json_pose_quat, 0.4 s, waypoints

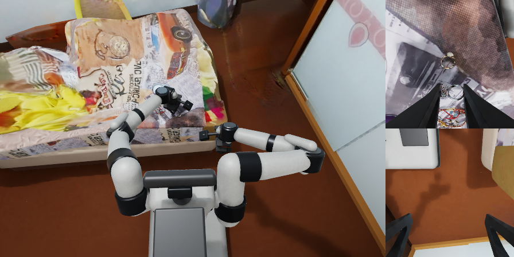R 294 -180 118, -4 0 -100, 100 -2 -4, 89. L 530 53 51, -7 -3 -100, -91 41 5, 28. Camera -156 -25 1171, 45 -2 -89, -3 -100 0
{"right": {"position": [0.294, -0.180, 0.118], "rotation": [0.014, -0.712, -0.701, 0.012], "gripper": 0.089}, "left": {"position": [0.530, 0.053, 0.051], "rotation": [0.037, 0.543, -0.839, -0.008], "gripper": 0.028}}

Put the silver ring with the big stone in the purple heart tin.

{"right": {"gripper": 0.090}, "left": {"position": [0.532, 0.055, 0.071], "rotation": [0.033, 0.545, -0.838, -0.010], "gripper": 0.021}}
